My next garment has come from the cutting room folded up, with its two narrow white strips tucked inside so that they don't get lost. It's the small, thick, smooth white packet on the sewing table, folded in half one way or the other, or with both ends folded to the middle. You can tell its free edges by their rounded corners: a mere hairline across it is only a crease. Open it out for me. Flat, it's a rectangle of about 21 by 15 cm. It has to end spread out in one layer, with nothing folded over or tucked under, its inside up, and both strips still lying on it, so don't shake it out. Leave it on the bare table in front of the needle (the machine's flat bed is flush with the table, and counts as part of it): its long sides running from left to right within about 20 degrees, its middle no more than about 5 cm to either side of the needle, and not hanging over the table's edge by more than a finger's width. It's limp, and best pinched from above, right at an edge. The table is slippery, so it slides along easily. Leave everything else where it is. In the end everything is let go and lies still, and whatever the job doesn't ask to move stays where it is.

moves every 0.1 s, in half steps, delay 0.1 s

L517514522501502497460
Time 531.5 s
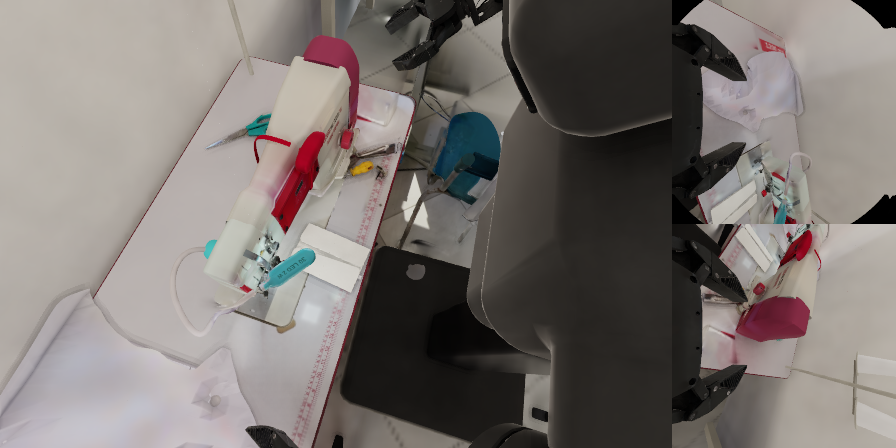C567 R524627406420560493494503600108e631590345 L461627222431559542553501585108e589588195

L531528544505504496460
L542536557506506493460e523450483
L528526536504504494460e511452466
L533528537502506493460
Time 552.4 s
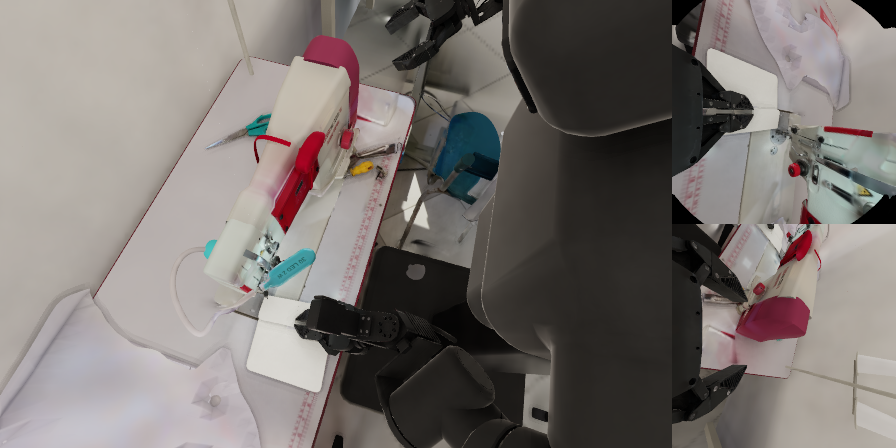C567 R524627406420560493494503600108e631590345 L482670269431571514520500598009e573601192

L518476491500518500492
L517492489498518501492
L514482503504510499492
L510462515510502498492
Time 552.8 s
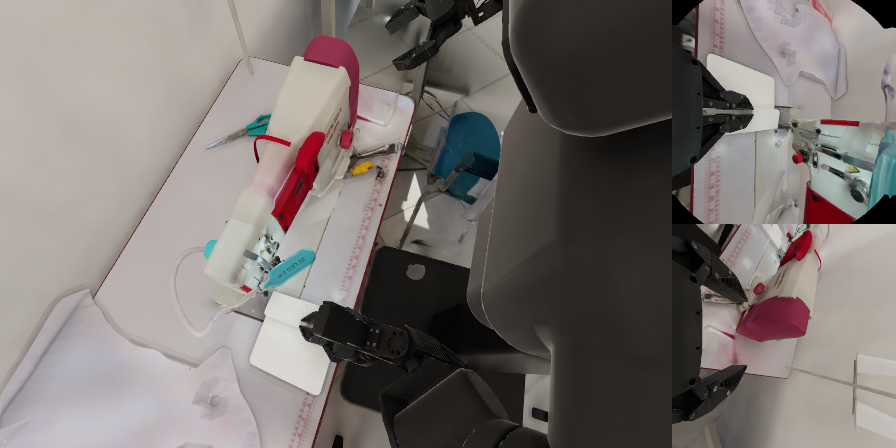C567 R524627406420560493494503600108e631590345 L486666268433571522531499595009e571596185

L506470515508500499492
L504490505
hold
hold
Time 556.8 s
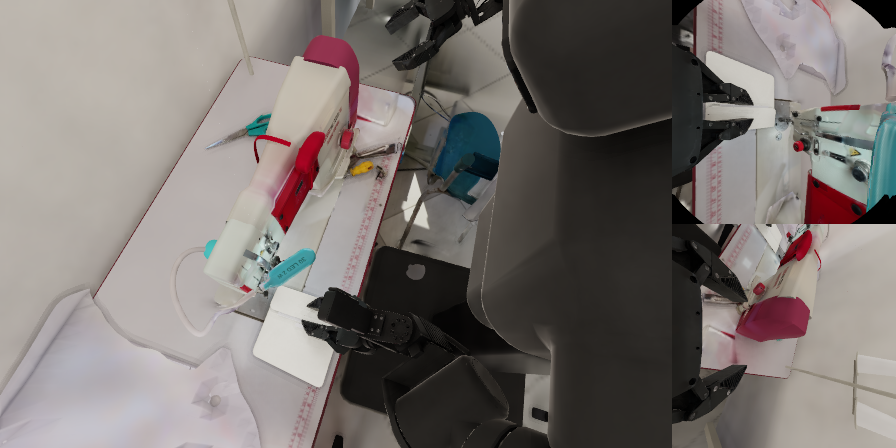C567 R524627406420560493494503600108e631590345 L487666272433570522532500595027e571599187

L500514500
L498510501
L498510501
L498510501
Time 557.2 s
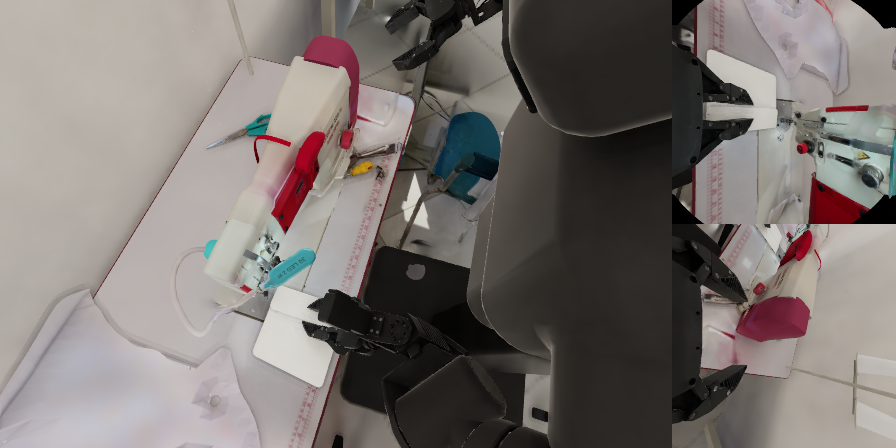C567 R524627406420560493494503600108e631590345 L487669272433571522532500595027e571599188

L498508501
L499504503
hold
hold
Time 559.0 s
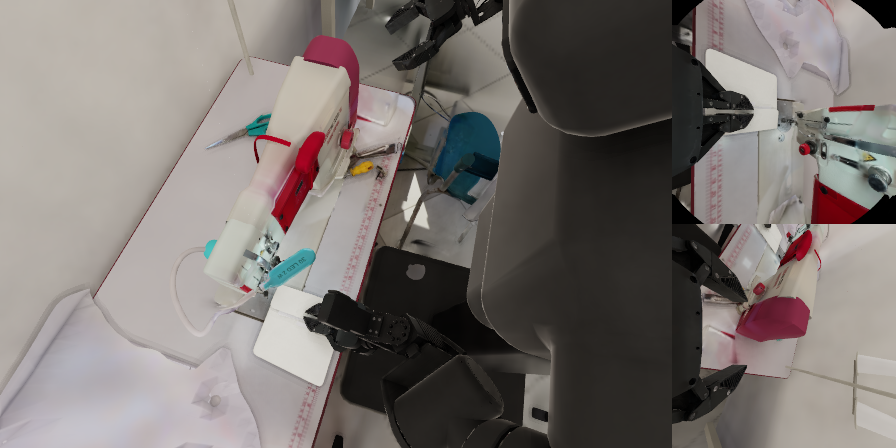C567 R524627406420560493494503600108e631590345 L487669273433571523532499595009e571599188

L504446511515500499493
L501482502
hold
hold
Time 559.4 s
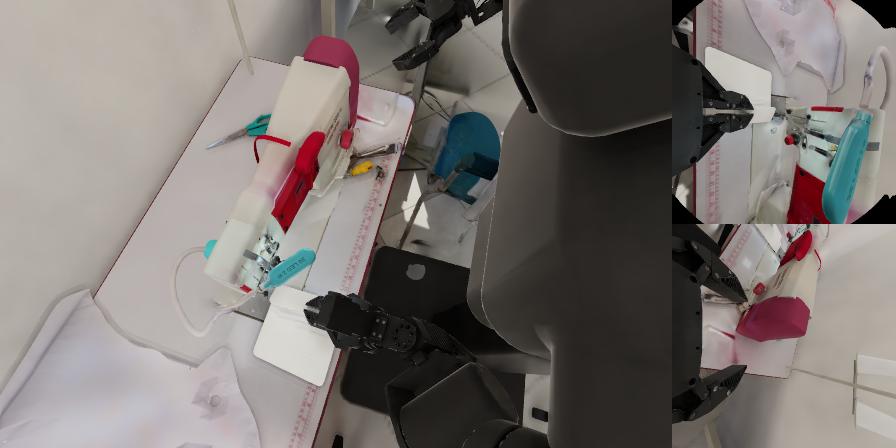C567 R524627406420560493494503600108e631590345 L488661275434569529532491594009e572596186

hold
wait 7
L507480519514498497493
L515460539528498494493
L518468555534500494493
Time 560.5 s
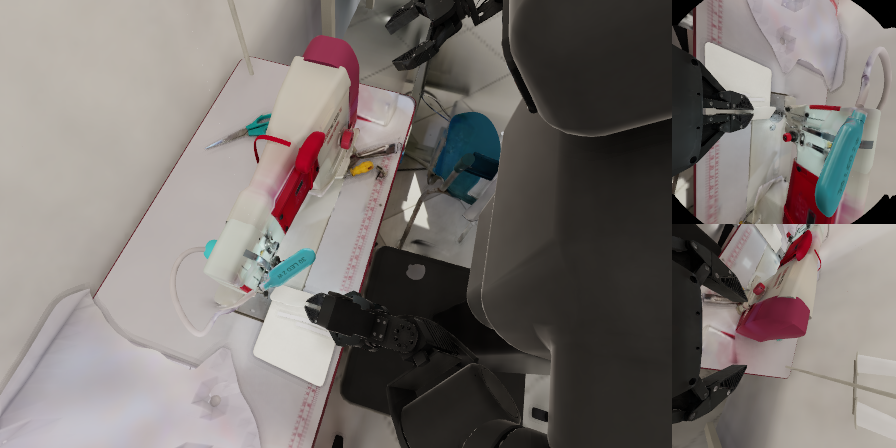C567 R524627406420560493494503600108e631590345 L489659278435568533531485594009e573596186

L521486563534502494493
L523516562527504492493
L519530553521504492492
L509526537514502497492
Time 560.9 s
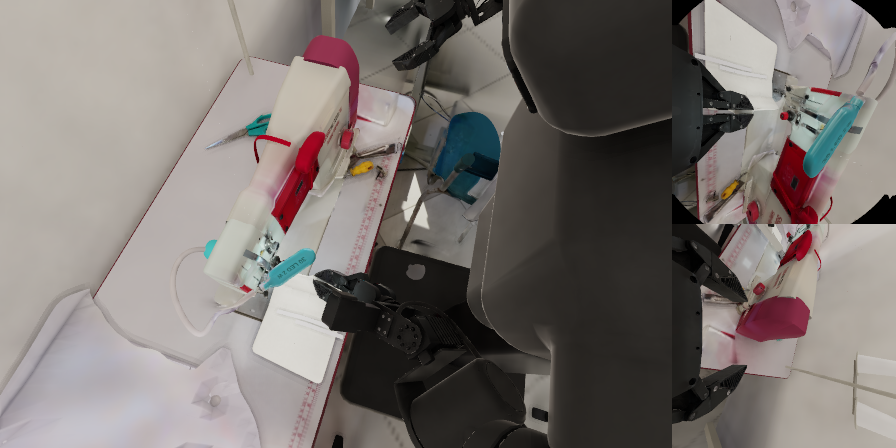C567 R524627406420560493494503600108e631590345 L492657290438562549532464587009e575596187

L505526526510502498492e506512521
L504528522508504497492e503512518
L500526517506502498492
L497520514506502500492
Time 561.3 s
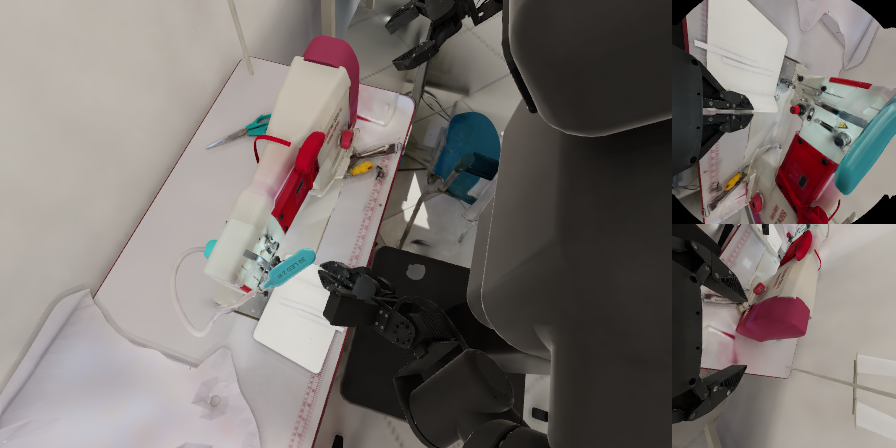C567 R524627406420560493494503600108e631590345 L494663295441559554534457584009e575598191

L499514509
L500512506
L498510507
L501510508502500499492
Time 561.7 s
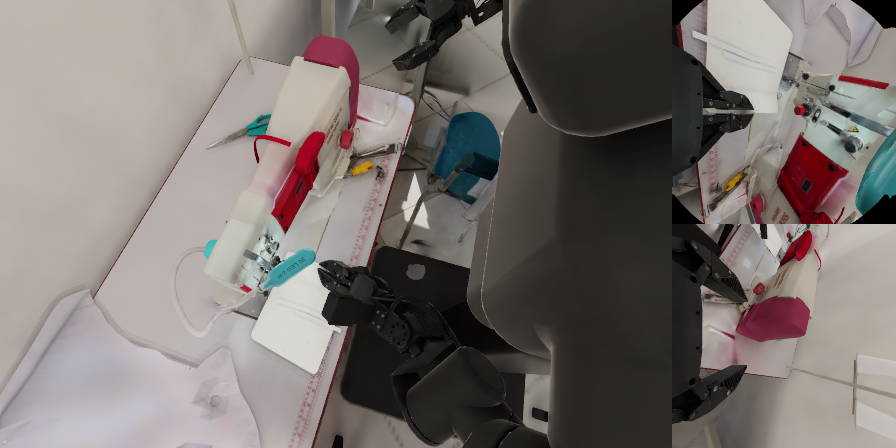C567 R524627406420560493494503600108e631590345 L494666297441558556534455583009e574600192

L500508506
L500508506502500499492
L498508507
L500508504502500499492
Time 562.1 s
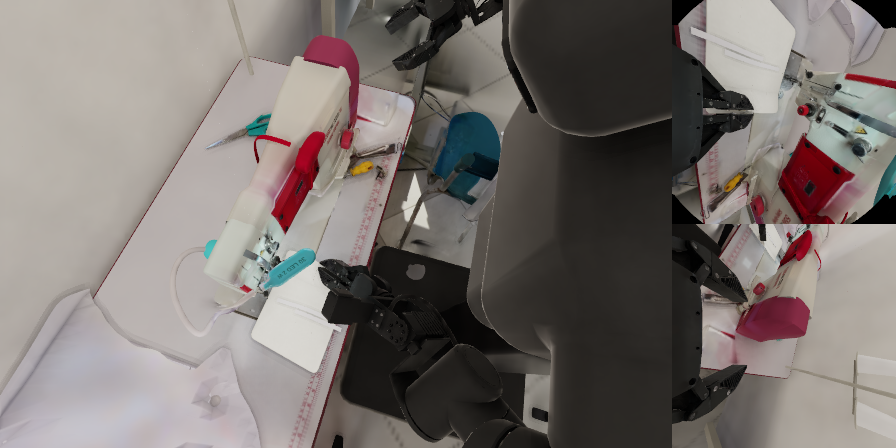C567 R524627406420560493494503600108e631590345 L494667298442558557534454582009e574601193

L501504504e490504495
Le490504495
hold
hold
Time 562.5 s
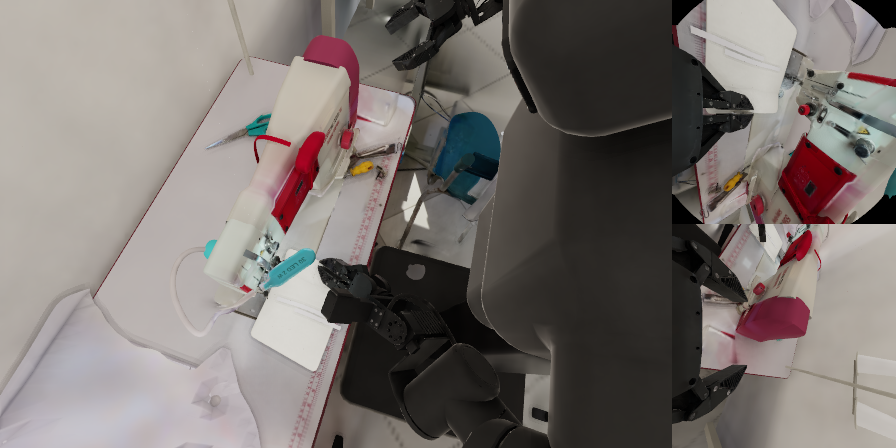C567 R524627406420560493494503600108e631590345 L494668299442557557534453581009e573601193

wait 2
L499502498499498498522
L500502500499500498522
L500500500500500500519
L497498499501500502508
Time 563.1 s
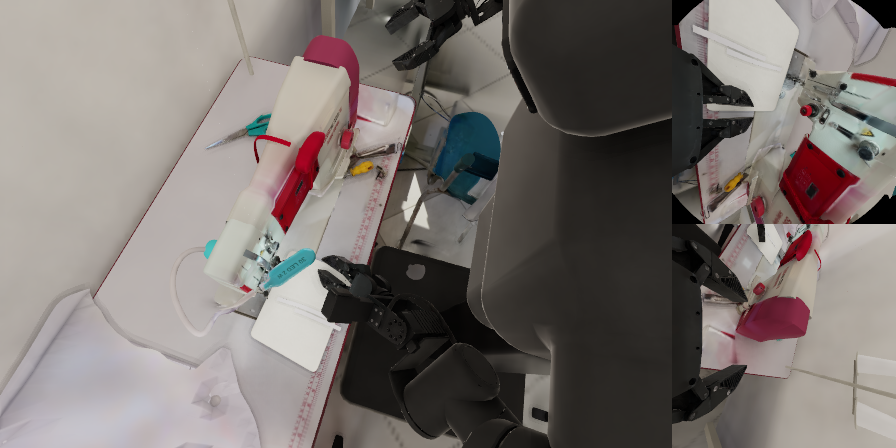C567 R524627406420560493494503600108e631590345 L494668299442558557534453582025e573601193

hold
hold
hold
hold
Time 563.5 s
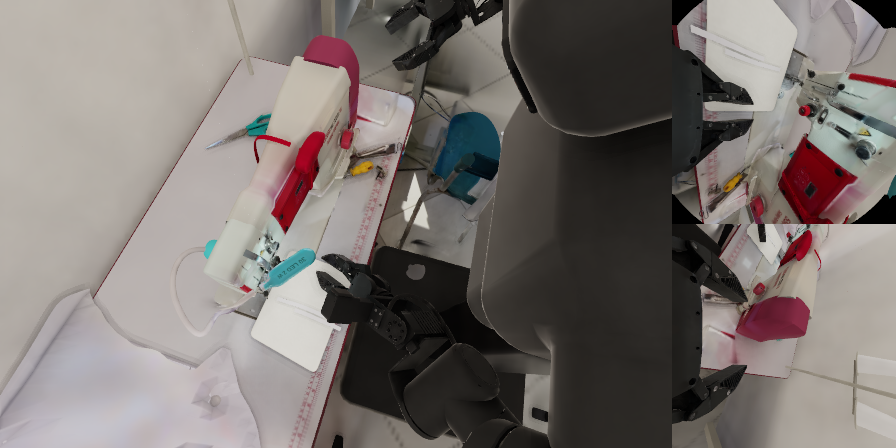C567 R524627406420560493494503600108e631590345 L494668299442558557534453582030e573601193

L501486491
L500472483
L495466459
L494468438
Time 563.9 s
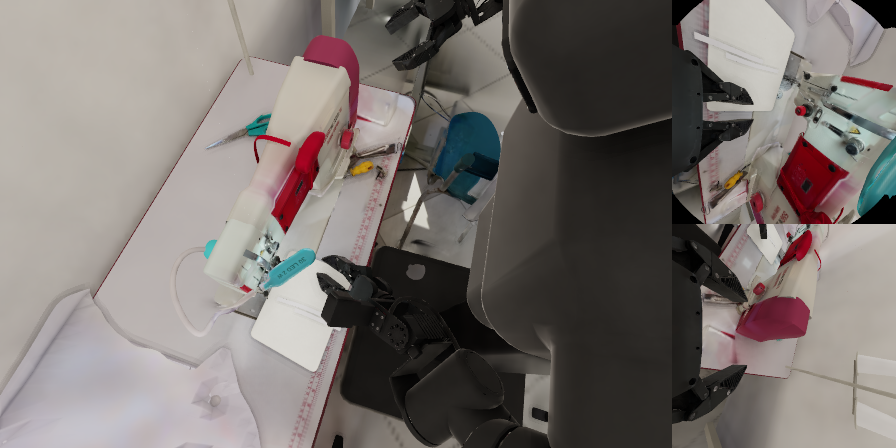C567 R524627406420560493494503600108e631590345 L494665296442558557534453582030e573599190

L496474437
L498478448
L497480456
L497484463
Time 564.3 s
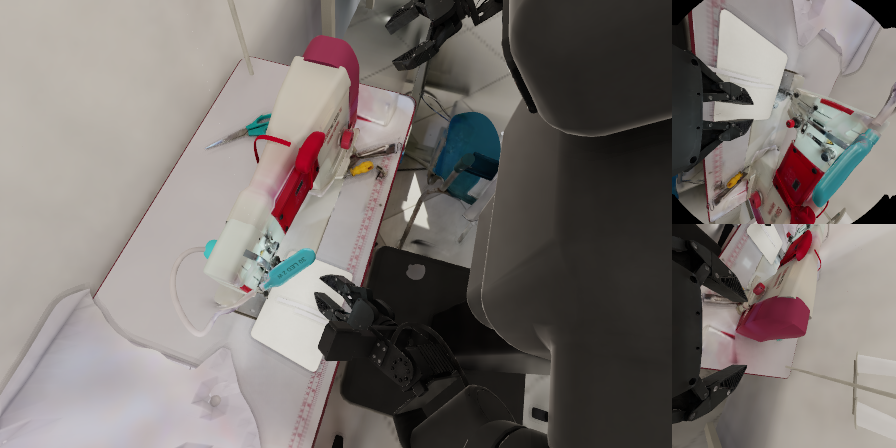C567 R524627406420560493494503600108e631590345 L493661286442558557534453582030e572592181

L499490479e509480490
L500492483e511484494
L497490482
L497490482
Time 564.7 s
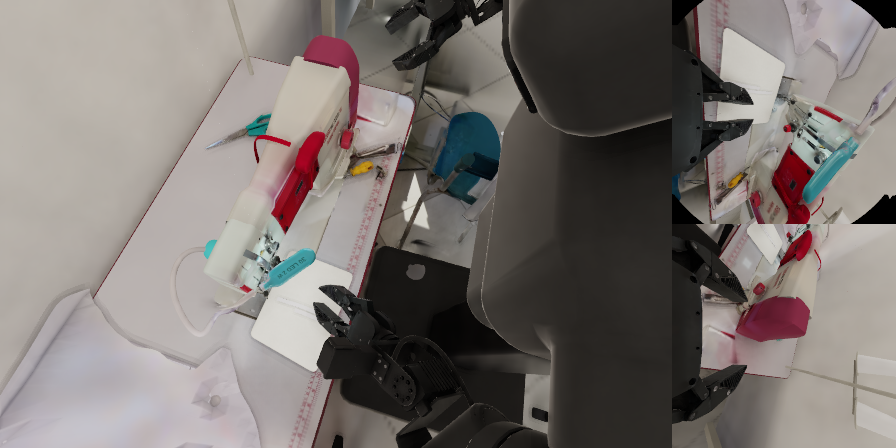C567 R524627406420560493494503600108e631590345 L493658280442558557534454582030e573587178

L497492486
L498494488
L498494490
L498492490
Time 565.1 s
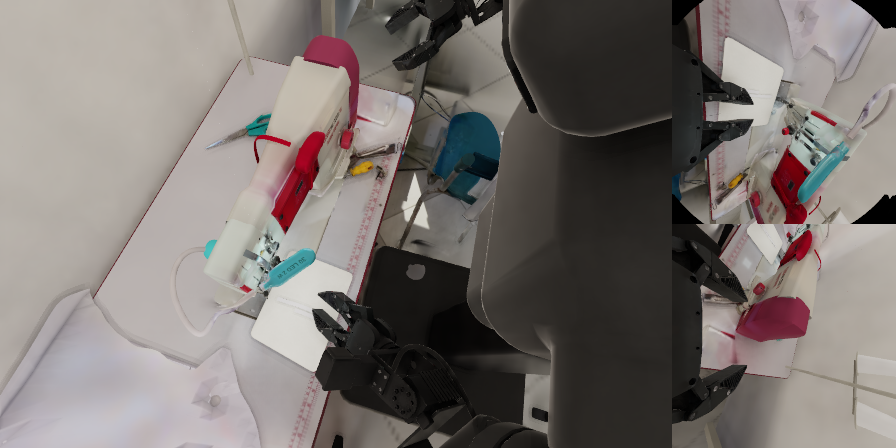C567 R524627406420560493494503600108e631590345 L493657277442558557534454582030e573584175

L498492490
L499494492
L499496496
hold
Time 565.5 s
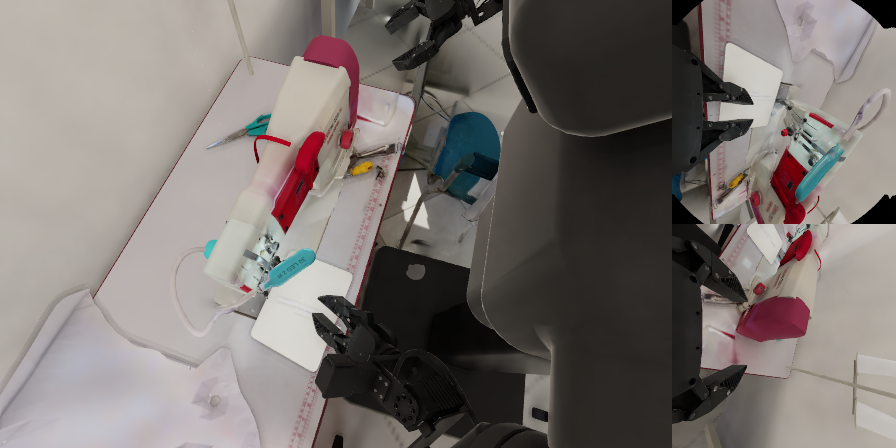C567 R524627406420560493494503600108e631590345 L493656275442558557534454582030e573583174

hold
hold
hold
hold
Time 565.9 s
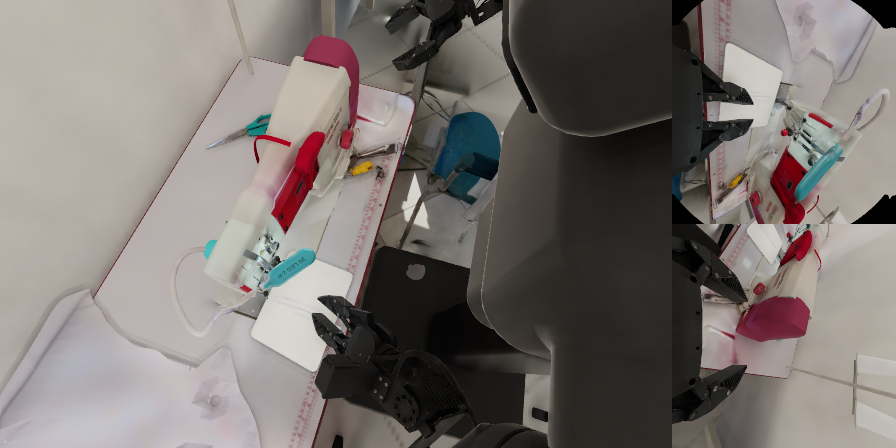C567 R524627406420560493494503600108e631590345 L493656275442558557534454582030e573582174

hold
hold
hold
hold
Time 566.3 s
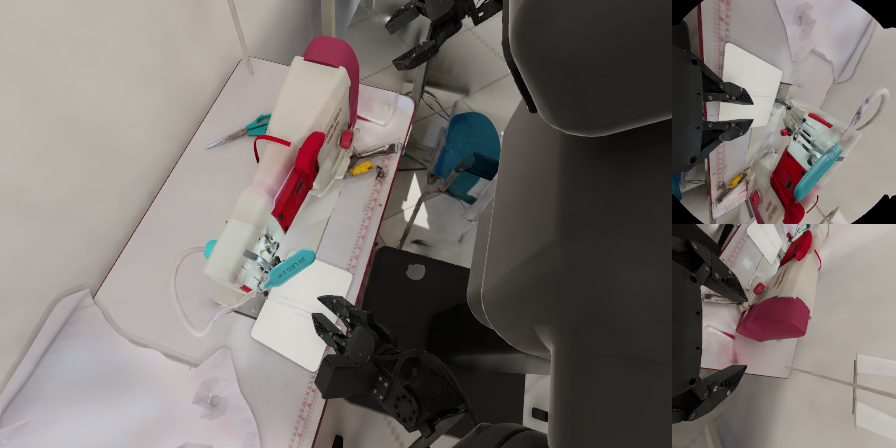C567 R524627406420560493494503600108e631590345 L493656275442558557534454582030e573582174

hold
hold
hold
hold
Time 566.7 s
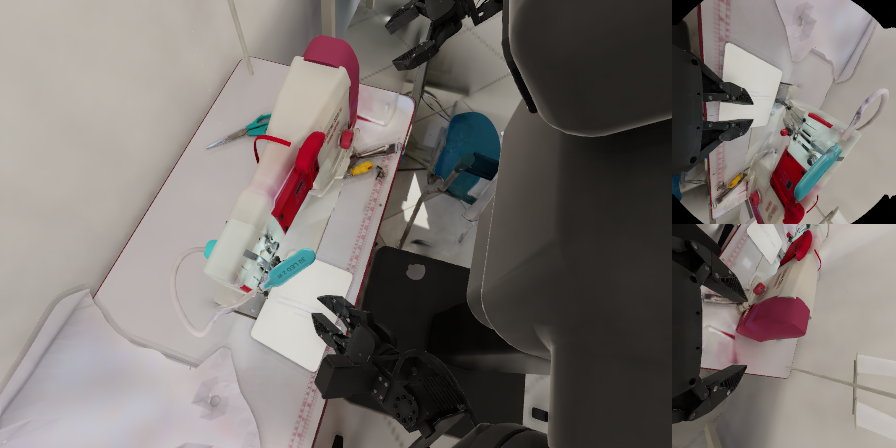C567 R524627406420560493494503600108e631590345 L493656275442558557534453582030e573582174

done
